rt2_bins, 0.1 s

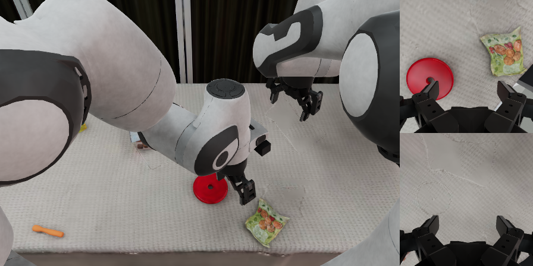R 519 -237 175, 0 0 -100, -67 -74 0, 85. L 323 -90 89, -5 -11 -99, -79 -60 10, 85. Camera -112 -25 837, 63 2 -77, 3 -100 0

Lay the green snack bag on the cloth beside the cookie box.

0 128 128 128 128 128 128 0 121 120 126 129 129 132 0
